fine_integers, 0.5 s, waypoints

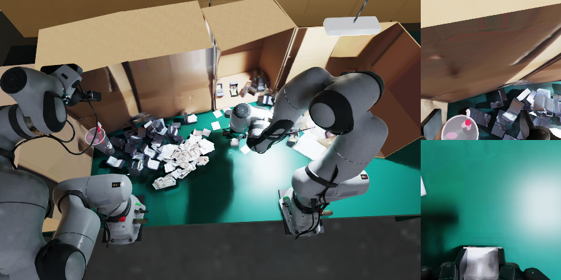R 336 -135 24, 14 -1 -99, -4 -100 0, 39. L 350 470 394, 47 -2 -88, 3 -100 4, 89. Camera -219 4 1156, 44 -1 -90, -4 -100 -1
33598,-13469,2399,31290,-694,2212,3890,34977,47008,39361,30207,647,7489,8938

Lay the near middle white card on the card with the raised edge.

33355,-13565,2322,31285,-662,2183,2569,34975,47012,39362,30207,648,7489,8942
